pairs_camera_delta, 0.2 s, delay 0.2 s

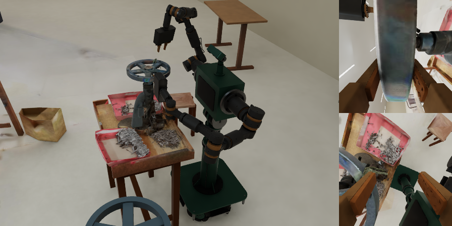R -51 -416 1941, -18 69 70, 73 -38 57, 46. L -87 -198 1736, -34 -53 78, -3 83 56, 28. Camera 1243, 0 -83 -56

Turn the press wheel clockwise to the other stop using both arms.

R: position x=-4 y=-14 z=+17 rotation rx=-0.2 ry=+0.1 rz=+0.7 grip=+1 | L: position x=-14 y=+2 z=-3 rotation rx=-0.1 ry=+2.4 rz=+1.9 grip=-4
